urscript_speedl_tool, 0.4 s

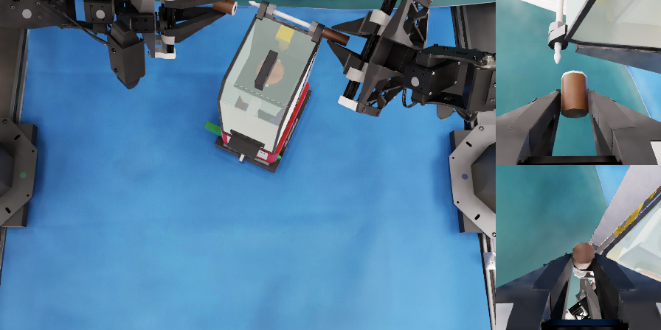R 128 527 295, -53 61 59, -33 50 -80, 13. L -34 543 353, 97 19 15, -13 92 -37, 18. Camera 790, 1 97 22, 100 -1 0

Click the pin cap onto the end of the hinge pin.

speedl(in_tool([0.000, 0.000, 0.000, 0.00, 0.00, 0.00]), a=5) # right
rq_move(255) # right
speedl(in_tool([-0.011, -0.003, 0.009, 0.02, 0.19, 0.25]), a=5) # left
rq_move(255) # left
